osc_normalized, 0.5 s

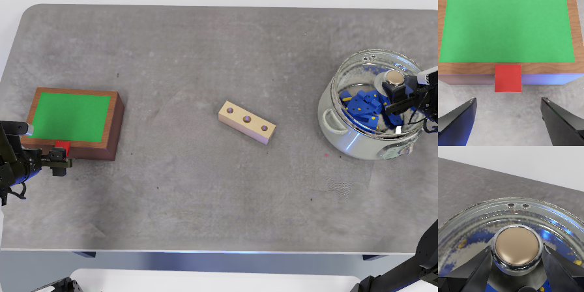R 475 -396 200, 81 34 -48, 40 -92 1, 46. L 311 380 132, 56 -3 -83, -4 -100 1, 60. Camera 2 1 882, 41 0 -91, 1 -100 1

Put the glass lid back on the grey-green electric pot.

[0.000, -0.001, -0.074, 0.000, 0.000, 0.000, 0.99, 0.000, 0.000, 0.000, 0.000, 0.000, 0.000, -0.37]
